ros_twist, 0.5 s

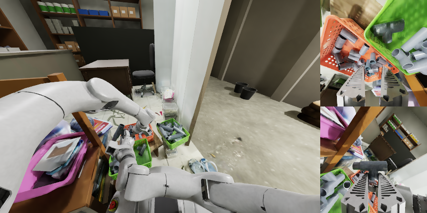R 473 273 254, 87 40 -28, 46 -48 75, 35. L 592 253 109, 28 48 -83, -89 45 -4, 65. Base. Camera 40 23 759, 84 0 -55, 0 -100 0

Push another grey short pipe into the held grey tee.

right_twist: {linear: {x: 0.006, y: 0.005, z: -0.001}, angular: {x: -0.01, y: 0.00, z: 0.01}}
right_gripper: {position: 0.000}
left_twist: {linear: {x: 0.002, y: 0.006, z: -0.008}, angular: {x: 0.01, y: 0.00, z: -0.01}}
left_gripper: {position: 0.066}
cmd_vel: {linear: {x: 0.000, y: 0.000}, angular: {z: 0.000}}
